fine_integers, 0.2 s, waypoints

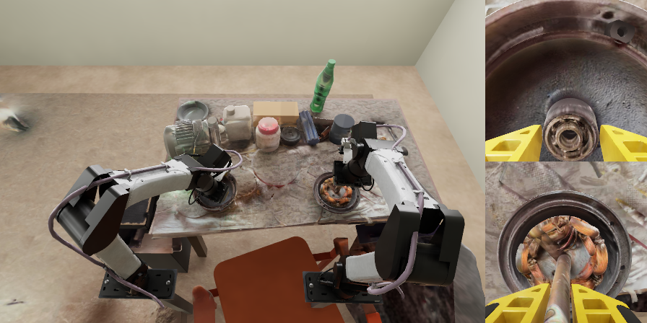R 286 -316 114, 24 -2 -97, -10 -100 0, 14. L 279 88 52, 29 -11 -95, -45 -89 -4, 39. Camera -128 -23 835, 56 2 -83, 2 -100 -1
28627,-31614,11393,31065,-1517,3824,1408,27903,8785,5160,29838,-7105,4848,3905

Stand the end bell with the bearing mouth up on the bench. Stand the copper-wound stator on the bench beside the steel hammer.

28824,-31636,11900,31016,-1509,4085,0,28130,8837,5732,29819,-7104,4997,0
